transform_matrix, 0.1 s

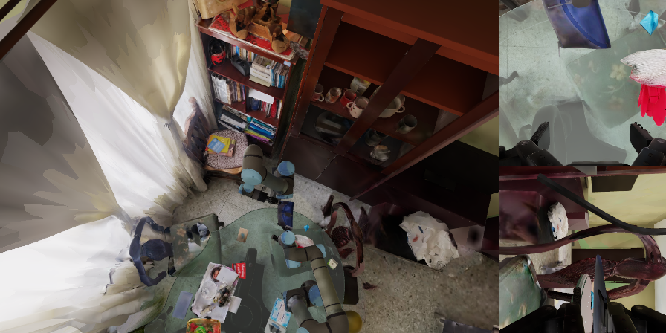R 65 -214 13, -85 51 -13, -11 7 99, 21. L 136 62 186, 0 0 -100, -85 53 0, 88. Camera 366 152 2058, -6 -32 -94, -98 19 0
right matrix: -0.515 -0.109 -0.850 0.065 -0.857 0.069 0.511 -0.214 0.003 0.992 -0.129 0.013; gripper: 0.021
left matrix: -0.529 -0.849 -0.003 0.136 -0.849 0.529 -0.002 0.062 0.003 0.001 -1.000 0.186; gripper: 0.088

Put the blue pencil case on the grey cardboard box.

right matrix: -0.511 -0.115 -0.852 0.092 -0.859 0.071 0.506 -0.209 0.002 0.991 -0.135 0.033; gripper: 0.000
left matrix: -0.529 -0.849 -0.002 0.136 -0.849 0.529 0.000 0.062 0.001 0.002 -1.000 0.186
